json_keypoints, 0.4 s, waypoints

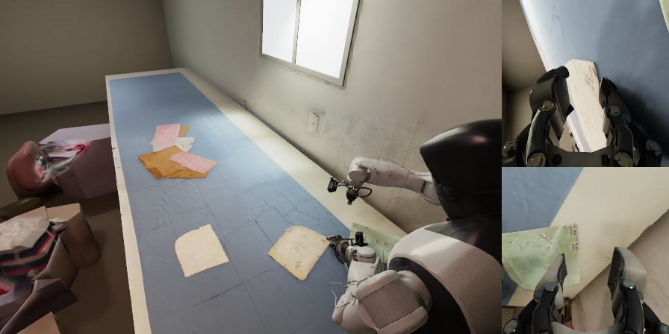R 572 -246 168, 17 -20 -96, 62 -74 26, 50. L 481 -75 22, 89 -6 -45, -45 3 -89, 32. Camera -166 680 1077, 76 -35 -55, -42 -91 0
{"right": {"points": [551.2, -222.1, 283.6, 549.9, -220.1, 158.6, 593.7, -272.0, 177.1]}, "left": {"points": [374.5, -67.8, 76.5, 469.7, -74.1, -0.7, 493.0, -75.6, 45.4]}}

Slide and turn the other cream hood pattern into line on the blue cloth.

{"right": {"points": [551.1, -221.9, 283.5, 549.9, -220.1, 158.5, 593.5, -271.8, 177.0]}, "left": {"points": [383.9, -67.5, 75.6, 478.9, -70.9, -2.3, 503.0, -71.7, 45.5]}}
